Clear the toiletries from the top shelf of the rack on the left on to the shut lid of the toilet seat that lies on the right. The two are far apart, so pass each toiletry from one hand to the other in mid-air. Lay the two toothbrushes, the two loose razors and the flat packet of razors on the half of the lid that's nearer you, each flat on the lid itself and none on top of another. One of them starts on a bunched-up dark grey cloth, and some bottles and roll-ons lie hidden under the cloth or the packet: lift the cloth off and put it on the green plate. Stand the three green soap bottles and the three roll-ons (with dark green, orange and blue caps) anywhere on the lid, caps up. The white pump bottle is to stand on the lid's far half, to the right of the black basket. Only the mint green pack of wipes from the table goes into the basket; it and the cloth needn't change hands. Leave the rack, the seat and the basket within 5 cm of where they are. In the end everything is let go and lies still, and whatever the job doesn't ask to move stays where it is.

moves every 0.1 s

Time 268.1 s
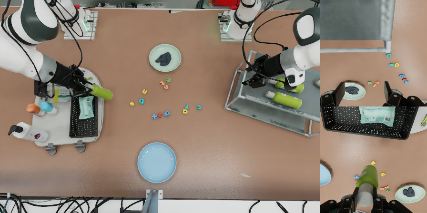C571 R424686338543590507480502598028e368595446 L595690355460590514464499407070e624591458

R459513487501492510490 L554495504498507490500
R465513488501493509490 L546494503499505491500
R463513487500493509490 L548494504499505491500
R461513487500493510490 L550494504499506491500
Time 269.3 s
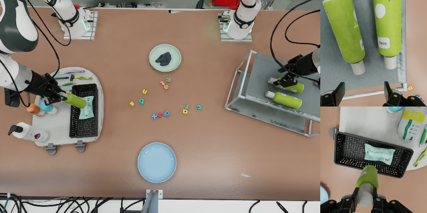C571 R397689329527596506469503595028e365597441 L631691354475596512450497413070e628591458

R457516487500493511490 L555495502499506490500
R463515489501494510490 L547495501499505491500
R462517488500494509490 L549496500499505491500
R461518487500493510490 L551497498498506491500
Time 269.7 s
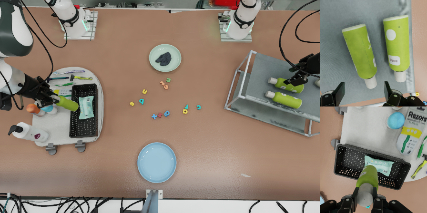C571 R388691326522597506465502594028e363598440 L643691355479597511446498416070e629591459

R456519486500493511490 L556498497498506491500
R463518487500494510490 L549498496498505491500
R462519485499494509490 L551499496498505491500
R461520484499494510490 L553500494498505491500
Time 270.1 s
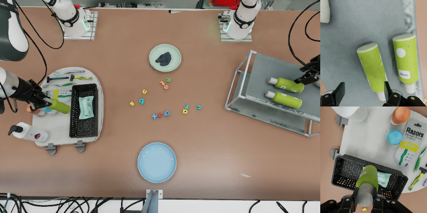C571 R379693324517598505461502592028e362598438 L655690356484598508442497419070e630591459

R457522484498493511490 L557500494498506490500
R463520486499494510490 L550500494499505491500
R463521486499494509490 L551501494499505491500
R462521486499494510490 L553501493498505491500
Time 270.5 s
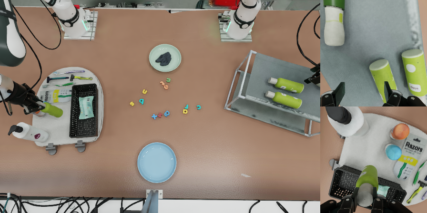C571 R370696321512599503458502591028e361599436 L667691355488599505438497422070e632591458

R459522485499493510490 L557501493498506491500
R463520486499494510490 L550500494499505491500
R470522488499495509490 L547499495499504492500
R476523490500495508490 L541499494499504492500
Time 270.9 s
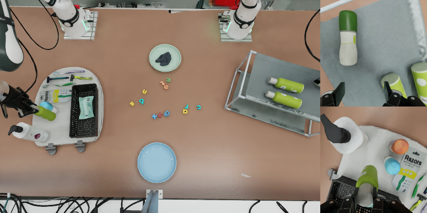C571 R362700318507600501456503590028e360600434 L678691355492600502434496425070e633592457

R481524492500495507490 L538499495500504492500
R483524494501496507490 L535499496500503492500
R483522495501496506490 L532499496501502493500
R484520496501496506490 L529499496501502493500
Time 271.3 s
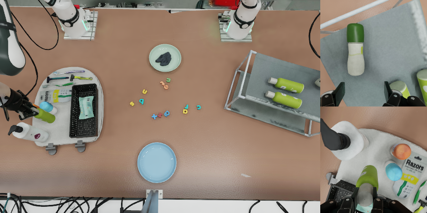C571 R361704317506600500455502589028e360602432 L684691355494600500432496427070e634592456

R484518497501496506490 L527499496501502494500
R484517497501496506490 L525499496501502494500
R485517498501496507490 L525498496501502494500
R485517498501496507490 L525498496501502494500
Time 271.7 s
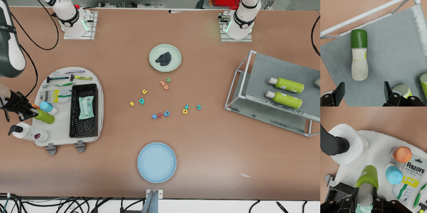C571 R359706316505600500454502589028e359602431 L688692354495600499431496428070e635592455

R487516498501497506490 L523498497501501494500
R488514499501497506490 L520498497501501494500
R488513499501497506490 L517499497502501494500
R489512500501497506490 L515499498502501494500
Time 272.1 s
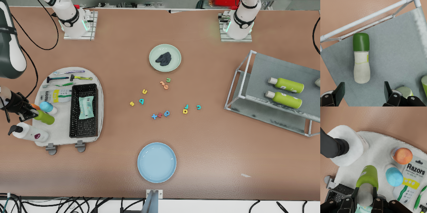C571 R359707316505600500454502589028e359603431 L689692354496600499431496428070e635593455

R489511500501497506490 L515499498502500494500
R489511500501497506490 L514498497502500495500
R491510500501498504490 L511498497502500496500
R495508499500498503490 L508499497501499497500
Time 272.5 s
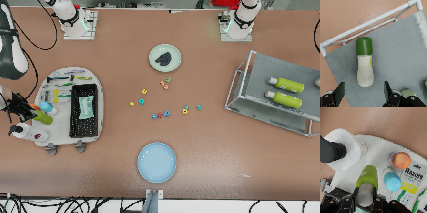C571 R356709316501600501452500588028e359603430 L692691354500600500429499429070e635593454

R498504499 L504500499
hold
R501498501
R501497501 L499499501
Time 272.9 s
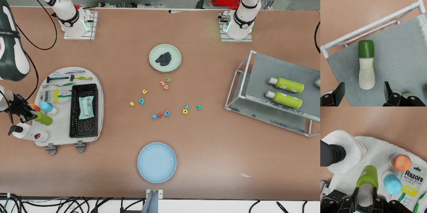C571 R356710315500600501451500587028e359604429 L693691353501600500430501428070e636593453

R501497501 L499499501
R501497501 L499499501
R500497501 L499499501
R500497501 L499499501
R500497501 L499499501
R500497501 L499499501
R500498501 L499499501
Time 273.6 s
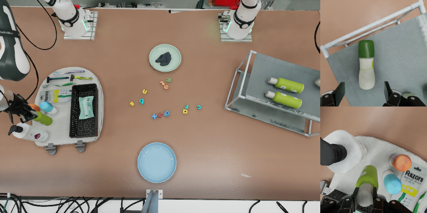C571 R356710315500600500451500587028e359603429 L693691353501600500430501428070e636593453

R500499502 L499499501
L499499501
R500500502 L499499501
R500501502 L499499501
R501501502 L499499501
R501509502 L498512501
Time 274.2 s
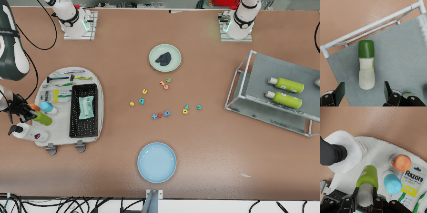C571 R356710315500600500451500587028e359603429 L693691353501600500430501428070e636593453

R501515502 L498522501
R500519501 L498530501500499500500
R500516498 L498528500
R500515496 L499528499
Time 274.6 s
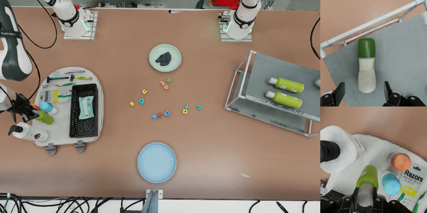C571 R356713317500600501451499587028e359603429 L693697354501600500431501428070e636593452

R500515494 L500525497
R500515493 L500524497
R500515493 L499522497
R500515493 L499520497
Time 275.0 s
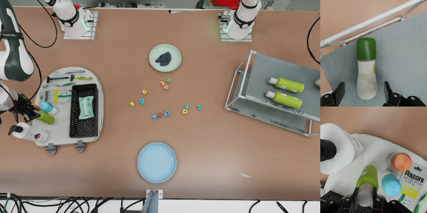C571 R356715318500600501451499587028e359603429 L693701354501600501431501428070e636594451

R500514492 L499519497
R500514492 L499518497
R500514492 L499518496
R499513492 L498516496
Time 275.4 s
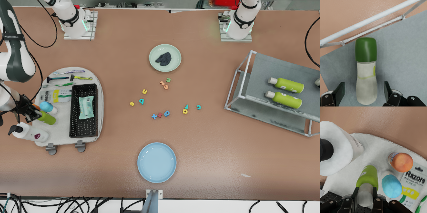C571 R356717318500600501451499587028e359604429 L693704354502600501431502428070e637594450

R499511492 L498514496
R499509492 L498511496
R500508492 L498509497
R500507492 L498508497
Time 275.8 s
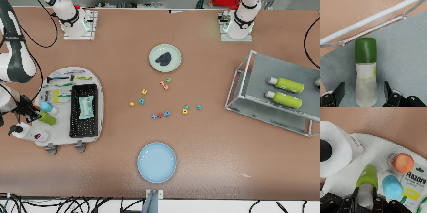C571 R356718317500600501451499587028e359604428 L693705354502600501431502428070e637594449

R500507492 L498508497
R500505493 L498508497
R500502494500501500518 L498506497500499502460
R500499495500501500518 L498503497499499502460
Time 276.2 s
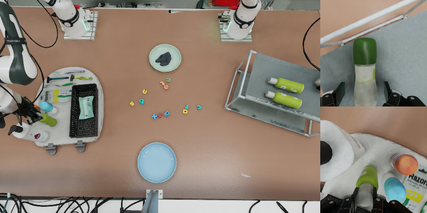C571 R356720316500600500451500587031e359605427 L693708354501600501431502428061e637595448

R500498497500501500518 L498500498499499501460
R500498500501501500512 L499498498499500501460
R500500503 L500498499500500501463
R500502504 L500498499500500501463
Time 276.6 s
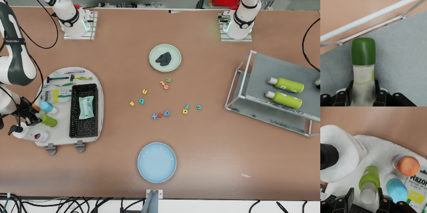C571 R356719315500600500451500587045e359606426 L693708353501600500432501427038e637595448

R500502504 L500498500500500500463
R500502503 L501498500
L501498500
L501498500
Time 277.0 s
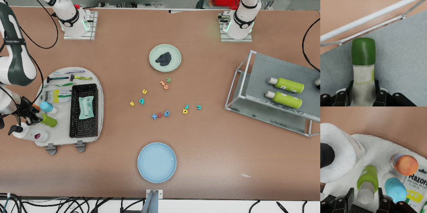C571 R356720316500600501452499588045e359606426 L693708353500600500432501427038e637595448

L501498500
hold
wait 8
R501488500 L497482501500502500490
R501476500 L494464501
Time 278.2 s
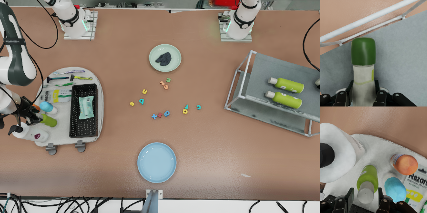C571 R356719315500600501452499588045e359605426 L693706353500600501432501427038e637594449

R508469502500500499500 L481458501498507498490
R516466505501501497500 L468459502496512497490
R522466509501501496500 L458465505496515495490
R521474510501501496500 L464477509497513495490
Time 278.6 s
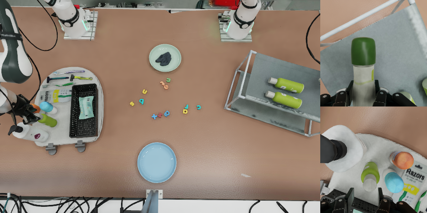C571 R358711315500600503452498588045e360604428 L686695351501600497426499433038e634593454

R527480511501502494500 L461484512497514495490
R532484513501502493500 L460487513496515495490
R538486514502503492500 L456487512495517495490
R532488512501502492500 L465489510495514495490
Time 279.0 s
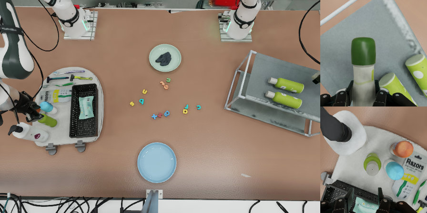C571 R365707317503600504453497588045e361603429 L674690352502600495417499444038e631591462

R534487513501502492500 L463490509494514495490
R535485513502503491500 L461491508493515495490
R538484515502503491500 L456491507493517494490
R532485513501503492500 L465493507494514495490
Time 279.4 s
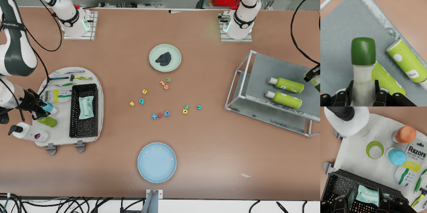C571 R373705320507600507455498589045e362602431 L662687352503600491411499455038e628590469

R533485513501503492500 L463494507493514495490
R535485514502503492500 L462496507492515495490
R538484515502503491500 L457497507491517495490
R532486513501502492500 L465498508493514496490
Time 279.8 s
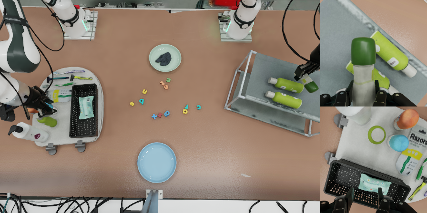C571 R381702322512599508456498590045e364602432 L651686352504599485406499467038e626590475

R532485512501502492500 L463499508493515496490
R533484513502503492500 L462500508492515497490
R537483514502503491500 L456501506491517497490
R532485512501503492500 L463501507492514497490
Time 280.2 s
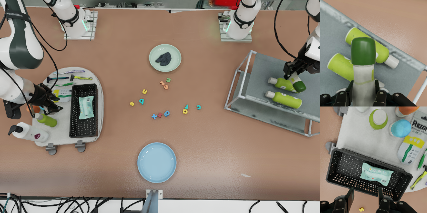C571 R389700324516598510458498591045e365601433 L640686352504598480402500481038e625590479

R533485512501503492500 L460501507492514498490
R534484513501503491500 L458501507492515499490
R537483515502503491500 L453501507491516499490
R531485513501502492500 L461501507492513500490
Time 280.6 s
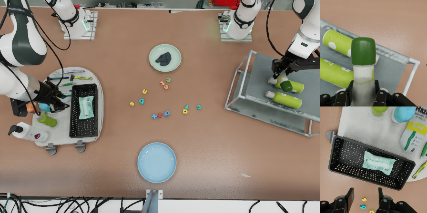C571 R397697326521597512459498591045e366601434 L628687352503597475400501494038e624590483

R532485513502503492500 L458501507492514501490
R534484514502503492500 L456501507492515502490
R537483515502503491500 L450501507491516502490
R531484512501503492500 L458501507492513502490
